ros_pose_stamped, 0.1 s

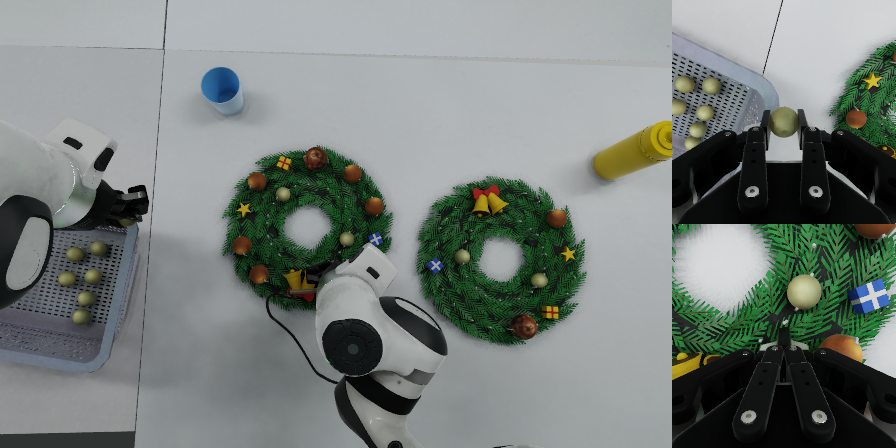R 486 -15 33, 35 4 -94, 8 -100 -1, 0. L 539 327 187, -2 0 -100, 31 -95 0, 28. Camera 435 1 867, 15 -1 -99, 2 -100 1
right_pose: {position: {x: 0.4860, y: -0.0146, z: 0.0326}, orientation: {x: -0.983, y: -0.037, z: -0.178, w: 0.013}}
right_gripper: {position: 0.0000}
left_pose: {position: {x: 0.5387, y: 0.3275, z: 0.1872}, orientation: {x: 0.987, y: 0.158, z: -0.009, w: 0.000}}
left_gripper: {position: 0.0281}

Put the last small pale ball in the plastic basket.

right_pose: {position: {x: 0.4849, y: -0.0205, z: 0.0187}, orientation: {x: -0.984, y: -0.035, z: -0.173, w: 0.008}}
right_gripper: {position: 0.0003}
left_pose: {position: {x: 0.5227, y: 0.4092, z: 0.1786}, orientation: {x: 0.989, y: 0.151, z: 0.001, w: -0.002}}
left_gripper: {position: 0.0277}
